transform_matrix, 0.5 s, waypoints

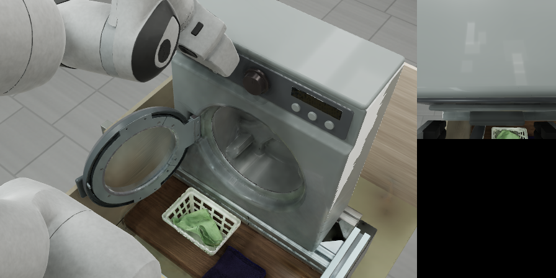R 396 125 433, 44 3 -90, 0 -100 -3, 78. Camera -131 -328 1041, 50 40 -77, 62 -78 0
matrix: 0.897 0.002 0.442 0.396 -0.011 -1.000 0.025 0.125 0.442 -0.027 -0.897 0.433; gripper: 0.078

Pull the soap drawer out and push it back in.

matrix: 0.898 0.000 0.440 0.398 0.002 -1.000 -0.003 0.119 0.440 0.003 -0.898 0.430
